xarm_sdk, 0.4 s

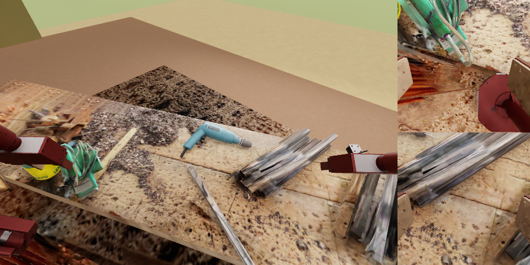R 451 -413 264, 53 1 -85, -2 -100 -2, 74. L 447 417 270, 28 0 -96, -1 -100 0, 74. Base. Camera 129 0 728, 70 0 -71, 0 -100 1
right.set_servo_cartesian([450.8, -412.6, 263.7, -178.8, -31.9, -1.6])
right.set_gripper_position(850)
left.set_servo_cartesian([446.9, 417.2, 269.9, -179.7, -16.1, -0.6])
left.set_gripper_position(850)
base.move(0.0, 0.0, 0.0)

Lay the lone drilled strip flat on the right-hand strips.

right.set_servo_cartesian([470.2, -334.3, 217.9, -176.8, -26.5, 4.8])
left.set_servo_cartesian([447.0, 417.1, 269.9, -179.8, -16.1, -0.7])
